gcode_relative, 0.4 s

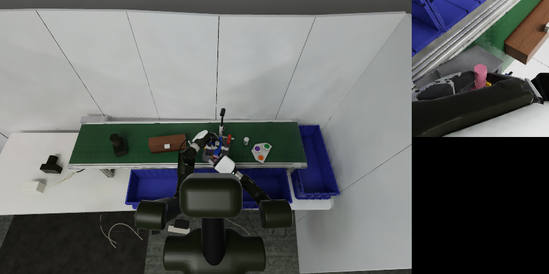R 368 -10 87, 61 49 -62, 17 68 71, 15, tips -4 128 169, -7 163 174, -15 118 112, -34 121 109, -54 124 107. L 459 -39 126, -15 -84 -53, 98 -19 1, 23, tips 5 132 166, 8 175 171, 20 125 109, 38 127 108, 58 129 106. Camera -161 9 1270, 51 2 -86, -1 -100 -2

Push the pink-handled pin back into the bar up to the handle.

T1 G91 G1 X10.5 Y-3.3 Z-0.2 A0.0 B0.0 C0.0 S0.0
T2 G91 G1 X0.0 Y0.0 Z0.0 A0.0 B0.0 C0.0 S0.0
